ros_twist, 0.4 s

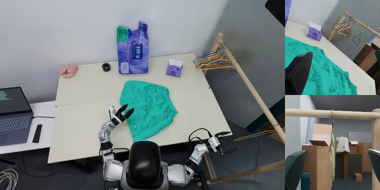R 194 -458 192, 20 -85 48, -98 -22 3, 82. L 368 113 176, 73 -67 18, -62 -51 60, 82. Camera -93 5 1058, 53 3 -85, 6 -100 0

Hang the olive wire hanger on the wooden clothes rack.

right_twist: {linear: {x: -0.007, y: 0.029, z: -0.002}, angular: {x: 0.00, y: 0.00, z: 0.00}}
right_gripper: {position: 0.082}
left_twist: {linear: {x: 0.000, y: 0.000, z: 0.000}, angular: {x: 0.00, y: 0.00, z: 0.00}}
left_gripper: {position: 0.082}
